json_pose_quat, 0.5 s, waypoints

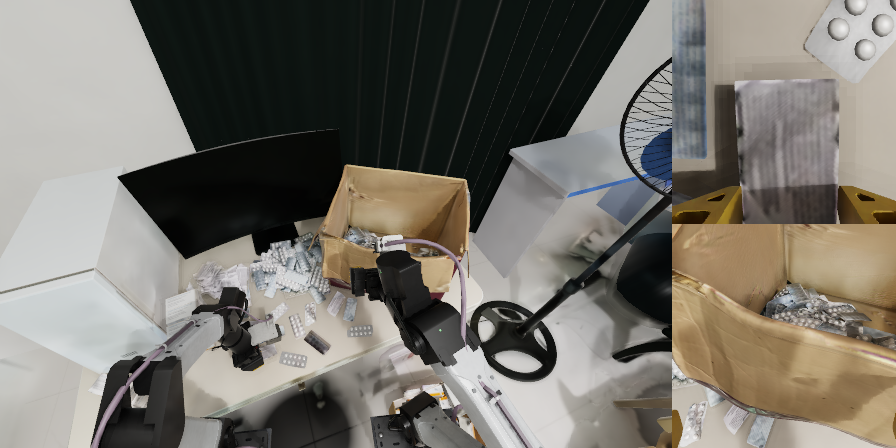R 270 -168 324, 85 4 -52, 4 -100 -2, 94. L 215 171 36, -1 -24 -97, -94 -34 9, 40. Camera -94 -46 875, 68 -4 -73, -9 -100 -2
{"right": {"position": [0.270, -0.168, 0.324], "rotation": [0.019, -0.871, -0.009, -0.491], "gripper": 0.094}, "left": {"position": [0.215, 0.171, 0.036], "rotation": [0.101, 0.817, -0.565, 0.064], "gripper": 0.040}}

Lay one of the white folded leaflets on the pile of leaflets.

{"right": {"rotation": [0.020, -0.871, -0.009, -0.491]}, "left": {"position": [0.372, 0.219, 0.085], "rotation": [0.057, 0.899, -0.417, 0.121], "gripper": 0.030}}
